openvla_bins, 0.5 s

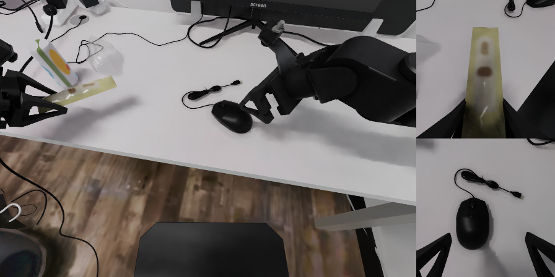R 106 -97 394, -48 -2 88, 67 -65 35, 94. L -318 -74 391, 59 -1 80, 55 73 -40, 40. Base. Camera 388, 1 -50 -87

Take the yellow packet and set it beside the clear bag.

115 141 128 127 131 136 241 104 141 154 127 124 124 74 128 128 128
